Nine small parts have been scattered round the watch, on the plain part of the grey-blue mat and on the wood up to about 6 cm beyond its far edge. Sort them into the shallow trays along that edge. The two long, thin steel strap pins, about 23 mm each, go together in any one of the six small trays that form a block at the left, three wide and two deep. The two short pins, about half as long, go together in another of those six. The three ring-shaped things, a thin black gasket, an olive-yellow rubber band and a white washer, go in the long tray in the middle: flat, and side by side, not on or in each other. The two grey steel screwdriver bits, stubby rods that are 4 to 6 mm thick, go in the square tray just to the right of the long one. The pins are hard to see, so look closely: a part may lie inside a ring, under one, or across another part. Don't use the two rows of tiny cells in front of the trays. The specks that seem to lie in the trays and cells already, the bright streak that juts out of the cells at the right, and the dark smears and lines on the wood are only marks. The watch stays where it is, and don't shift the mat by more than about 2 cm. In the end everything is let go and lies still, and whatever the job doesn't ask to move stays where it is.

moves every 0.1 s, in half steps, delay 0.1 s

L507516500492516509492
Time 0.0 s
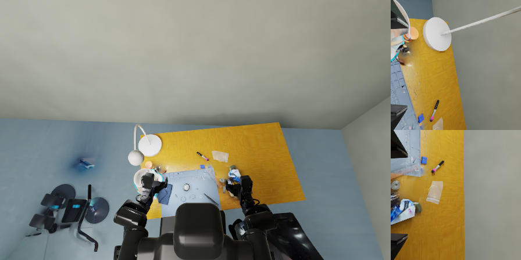C564 R563790319490561578599501512108e579778204 L451786321514557581599499484107e427779209

L516530500481530520492
L526544506475542528478
L534552508472552532482e360448633
L531572510466560540466
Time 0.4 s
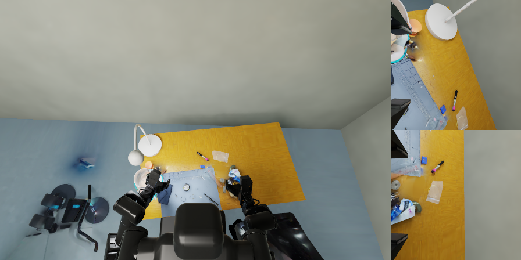C564 R563790319490561578599501512108e579778204 L457795320525573564589509456086e413774227

L535588512461568548475e384384704
L534594515460572551468
L543596507457576550480e507386706
L537592504460574551488e540386694
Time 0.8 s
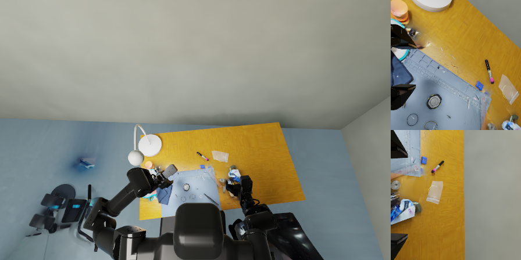C564 R563790319490561578599501512108e579778204 L465810321525590535561513422052e398759257

L526588506459572553500e568378687
L511574507464566550500e582382663
L498562513470560547500e592388636
L481536515483538535500e562422584
